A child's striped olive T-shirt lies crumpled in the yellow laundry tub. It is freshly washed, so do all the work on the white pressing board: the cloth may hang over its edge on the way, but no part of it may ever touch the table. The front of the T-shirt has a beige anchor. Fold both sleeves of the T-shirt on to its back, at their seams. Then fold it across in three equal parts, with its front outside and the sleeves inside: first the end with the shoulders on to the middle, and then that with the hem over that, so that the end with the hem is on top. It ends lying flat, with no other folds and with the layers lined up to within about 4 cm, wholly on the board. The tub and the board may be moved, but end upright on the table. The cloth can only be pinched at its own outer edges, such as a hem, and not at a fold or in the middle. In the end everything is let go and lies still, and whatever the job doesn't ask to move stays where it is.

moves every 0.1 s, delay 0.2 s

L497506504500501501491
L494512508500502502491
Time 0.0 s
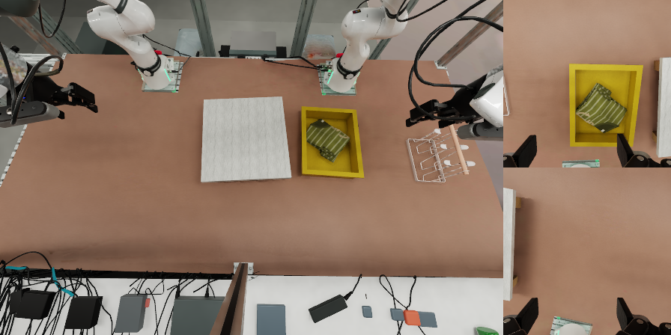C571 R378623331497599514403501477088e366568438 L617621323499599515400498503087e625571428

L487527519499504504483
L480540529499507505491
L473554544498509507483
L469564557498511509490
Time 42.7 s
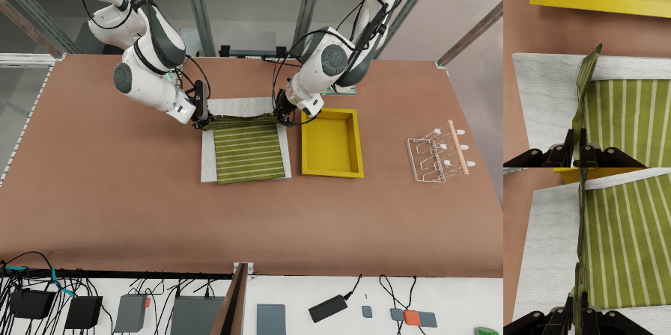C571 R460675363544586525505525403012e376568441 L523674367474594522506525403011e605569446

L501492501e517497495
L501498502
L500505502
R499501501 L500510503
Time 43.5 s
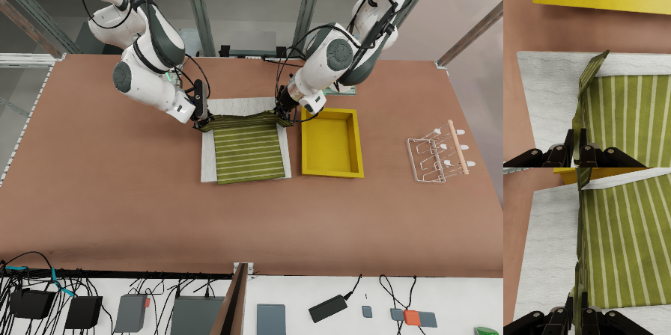C571 R460675363544586524505525403012e375568442 L523670368472593522505524403011e612568444

L500502496
L499501497
L498500498
L498499498
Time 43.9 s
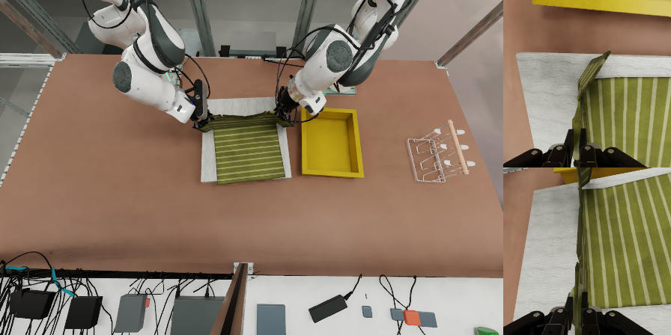C571 R460675363544587524505525403012e375568442 L524671367472594522505524403011e611568443

L498499498
L499499498
hold
hold
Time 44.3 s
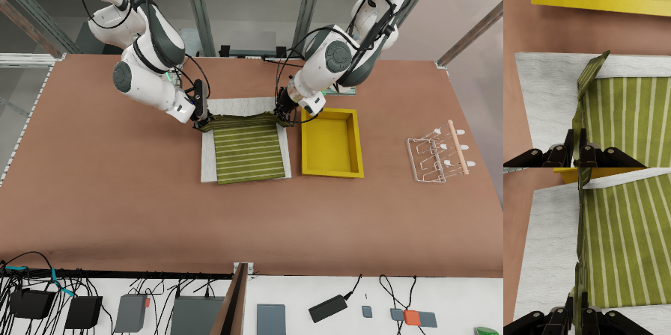C571 R459675363544587524505525403012e375568442 L524671367473594522505524403011e611568443

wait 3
R500502498498500499490 L501501499498500501490
R499503496495500498490 L502503498495499502490
R499506499488500497490 L502506502488499501490
R500508502482500497490 L502510510483500500490
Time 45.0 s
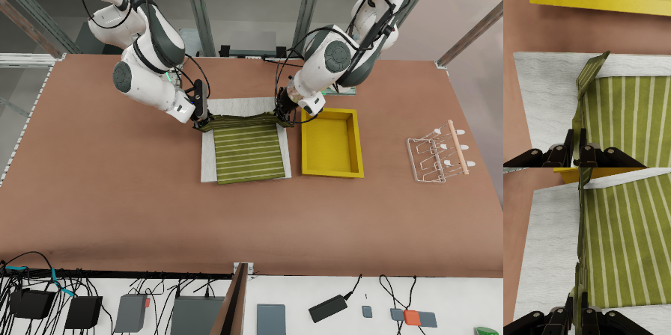C571 R459675363544587524505524403012e375568442 L523671366473594521505523403011e611568443

R501509516477499499490 L499510532480500499490
R502509529475498501490 L497508550480501498490
R501510541477498503490 L496508565484502498490
R498511546479498505490 L496510572488503498490
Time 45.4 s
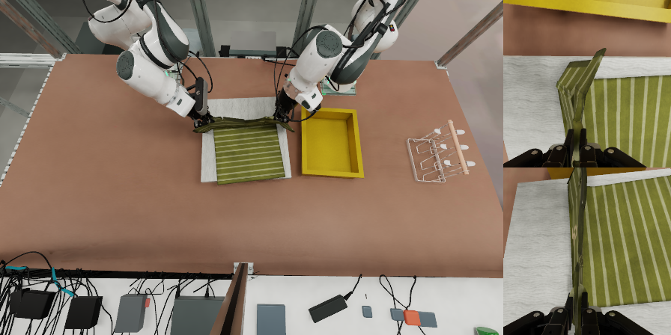C571 R460678363544589509504508400012e373566447 L523675365478597503506505400011e613567445

R496513547483500506490 L498514571494503498490e536497508
R496515546485501505490 L499518568497503498490e527498504
R497518544488501505490 L498523566500503498490
R497520543489501504490 L497526564500503498490
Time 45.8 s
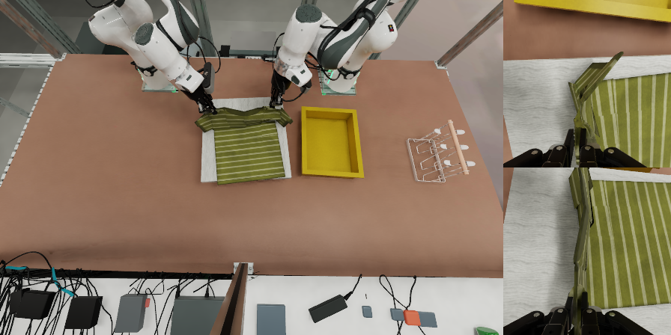C571 R461682376539592491506488401012e369565458 L520679382484598491503491400011e621566450

R498521541491501504490 L498529559501502498490
R498522539493501504490 L498530556500502498490
R498519531495501504490 L498528546500502498490
R498516523496502504490 L497526538500501498490
